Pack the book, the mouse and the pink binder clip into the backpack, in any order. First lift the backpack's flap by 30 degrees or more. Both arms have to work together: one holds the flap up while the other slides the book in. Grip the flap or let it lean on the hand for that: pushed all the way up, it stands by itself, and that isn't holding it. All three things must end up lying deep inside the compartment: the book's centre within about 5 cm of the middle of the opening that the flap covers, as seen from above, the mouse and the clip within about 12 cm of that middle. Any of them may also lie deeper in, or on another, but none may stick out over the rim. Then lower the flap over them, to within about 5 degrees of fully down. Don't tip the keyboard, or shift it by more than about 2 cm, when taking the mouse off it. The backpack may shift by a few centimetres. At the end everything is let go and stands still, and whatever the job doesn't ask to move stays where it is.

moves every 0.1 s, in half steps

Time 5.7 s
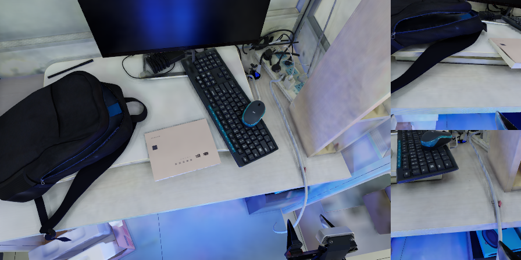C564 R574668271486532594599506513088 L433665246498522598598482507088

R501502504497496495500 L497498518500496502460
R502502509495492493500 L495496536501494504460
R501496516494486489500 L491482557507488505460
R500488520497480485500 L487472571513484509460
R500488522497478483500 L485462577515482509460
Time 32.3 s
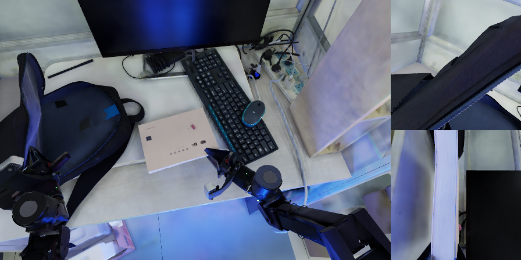C564 R511666317422510562494401509017 L404641310449503586579462549000

R495444503518498512490 L498492502
R496450501517498509490 L500494502
R498464500513498507490
R498478500507498503490
R500490500
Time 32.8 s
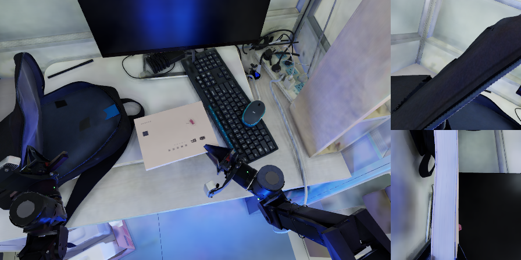C564 R511660318421502561498400501017 L404640310449503586579461548000

R502496502
hold
hold
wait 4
R488490498500502500490
R477482494
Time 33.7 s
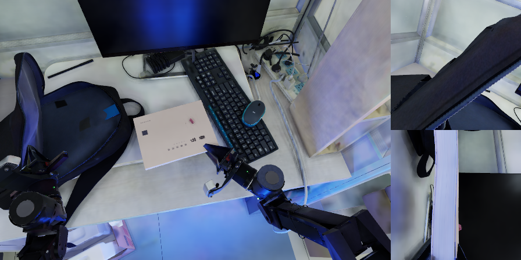C564 R510659317421501561499400501017 L404640311449503586579461547000

R451478489498504500490
R435482488496506497490
R439490490496508497490
R439496490496508497490
R438498494496510497490
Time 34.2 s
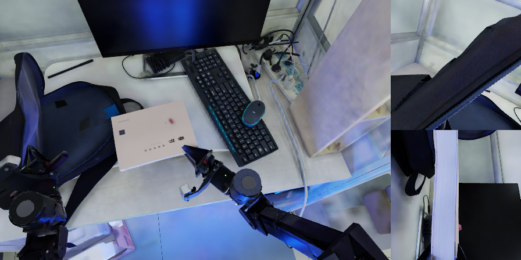C564 R496654314422501563499400501017 L404640311449503586579461547000

R432500495499510496490
R430508493497510495490
R428512492495510495490
R430510495497510495490
R429508497497508495490
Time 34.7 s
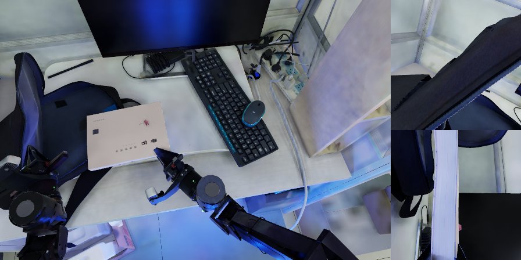C564 R476652312427503568498400502017 L404640311449503586579461547000

R429508497499508496490
R431510497499510496490
R429510499499510496490
R429510501497508495490
R430510503497508495490
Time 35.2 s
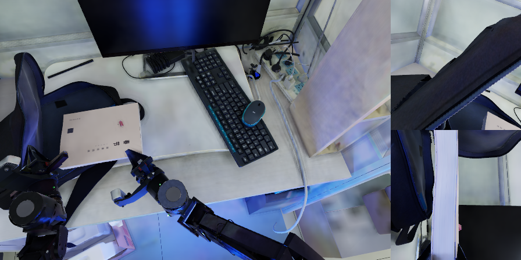C564 R458652311430504571497400503017 L404640311449503586579461547000

R429512507497508493490
R428514513497508493490
R445516512495508493490
R459526515492506486490
R463532522488506479490
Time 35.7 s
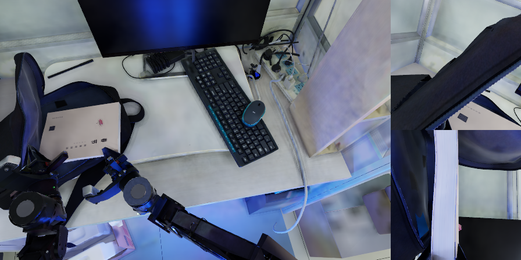C564 R444654313433509574493400505017 L404640311450503586579461547000

R469540523484504475490
R474546519483502472490
R481542513486502477490
R488534508487502483490
R495520503492502490490
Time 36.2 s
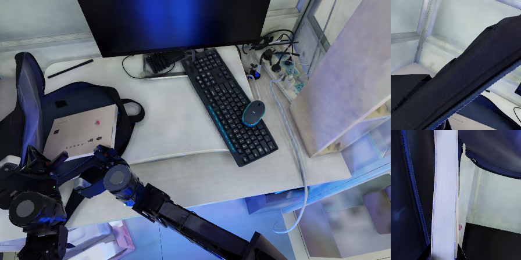C564 R438660318437527573477404515017 L404640311450503586579461547000

R500514502497502495490
R500516500
R500514500
R500514500499502496514
R502514500499502496513
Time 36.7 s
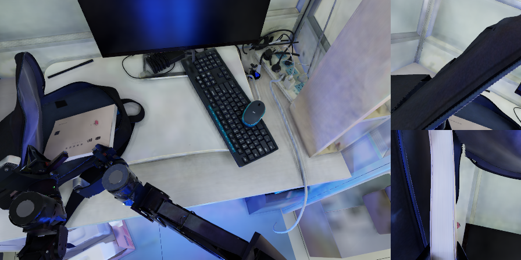C564 R438659318437526573477404515023 L404640311450503586579461547000

R504514501497502495509
R504522499495500493500
R502522498497500493500
R502516498
R511512494498494498500
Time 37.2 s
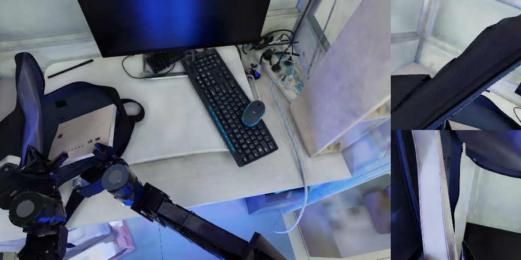C564 R438661318437528573476404516029 L404640311450503586579461547000

R520510490498490500500
R529498485499482504500
R534490482499478506500
R530496479499476506500
R519504483500482502500
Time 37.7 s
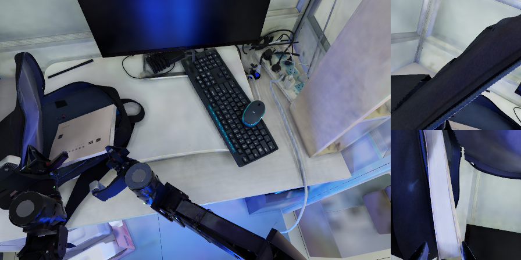C564 R446660315429525566480403514029 L404640311450503586579461547000

R515508485500484500500
R514508482498486500500
R515506485498488500500
R515504487498488500500
R513506486498488500500
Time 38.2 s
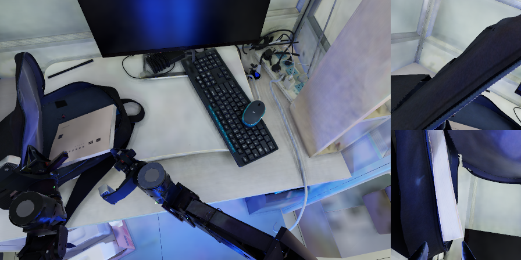C564 R449659313423523560481403513029 L404640311450503586579461547000

R512508488498488500500
R510510490498490498500
R508510489498492498500
R504510491484498507487
R501510492473502515487
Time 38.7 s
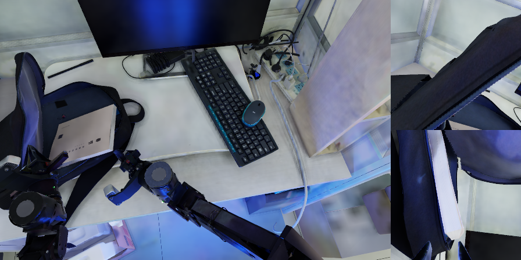C564 R451659313421522557485403517020 L404640311450503586579461547000

R501510492442508536493
R501510492419514552500
R501510492405518561500
R501510494400520565500
R501512494398520566500
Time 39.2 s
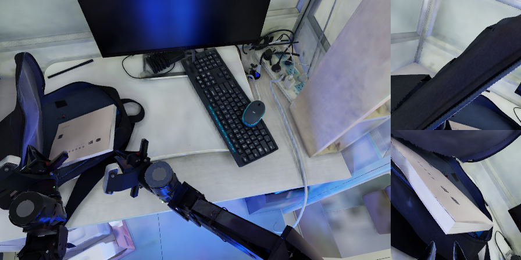C564 R451659312420521557532434569016 L404640311450503586579461547000

R503512494396520568500
R503512494408518558500
R501510494422514548500
R501510494452508529500
R501510494473502513500
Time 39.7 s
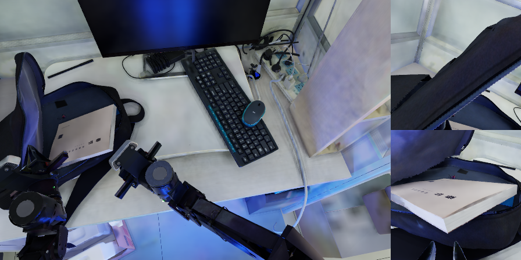C564 R451659312420521557557495582016 L404640311450503586579461547000

R501510494487500502500
R501510494494498499500
R501510494
R501510492
R501510494
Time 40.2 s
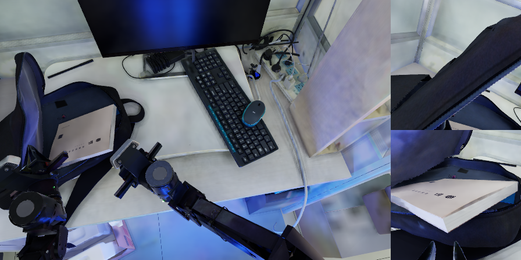C564 R451659312421521557558499581016 L404640311450503586579461547000

R501510494
R501508496
R500506498
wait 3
R498500502
R495500505
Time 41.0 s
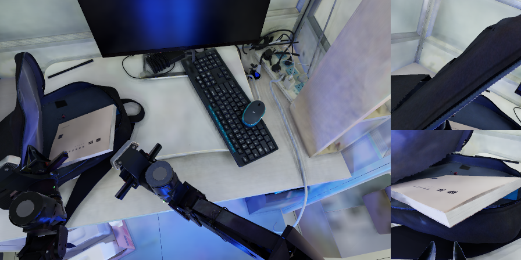C564 R451660312420523556557500582016 L404640311450503586579461547000

R490500512
R484502519
R482512519
R483518515
R481516513
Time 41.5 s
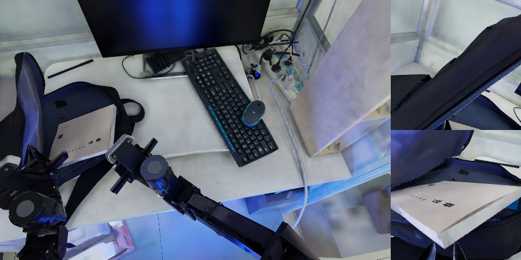C564 R448659315420522556557500582016 L404640311450503586579461547000

R481514513
R479516512
R479518512
R479520512
R479520512
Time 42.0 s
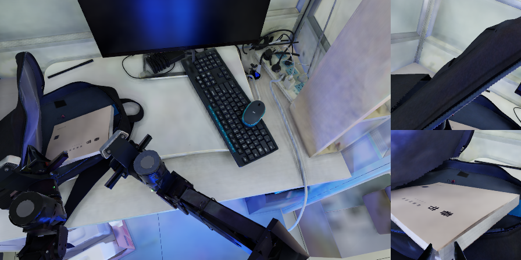C564 R444660319420522556557499582016 L404640311450503586579461547000

R480520510
R480522510
R480520510
R478520510
R480518508
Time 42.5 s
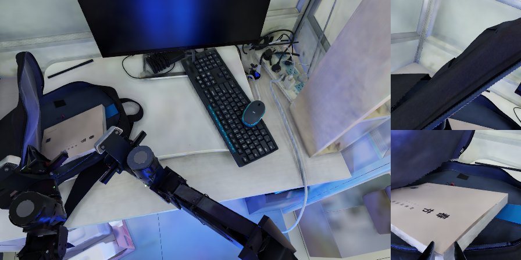C564 R439661322420521556557499582016 L404640311450503586579461547000

R482518507
R483516505
R483516503
R483514503
R485514501
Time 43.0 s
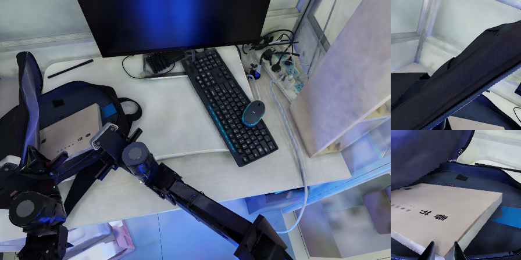C564 R437661324420522556558499582016 L404640311450503586579461547000

R488516500
R488516498
R491516496
R493516497
R493516495
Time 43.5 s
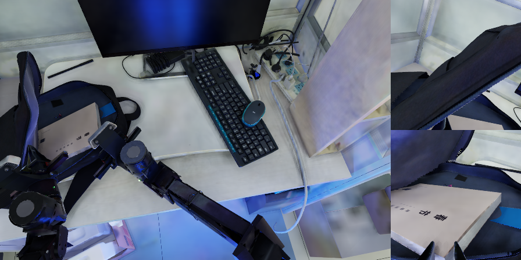C564 R436661325420522556558499582016 L404640311450503586579461547000

R493516495
R495516495
R495514495
R495514493
R497512493
